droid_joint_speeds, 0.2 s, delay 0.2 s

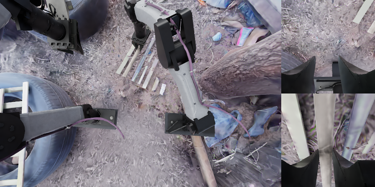R joints 31 155 130 -62 4 53, 419 42 48, 8 -3 -100, -38 -93 -1, 23. L joints 11 83 70 -61 3 11, 270 280 251, 28 0 -96, -1 -100 0, 41. Camera 45 -15 639, 16 5 -99, 6 -100 -4

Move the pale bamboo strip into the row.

[0.00, 0.06, 0.02, 0.04, 0.00, 0.01, 1.00, 0.00, 0.00, 0.00, 0.00, 0.00, 0.00, 0.53]
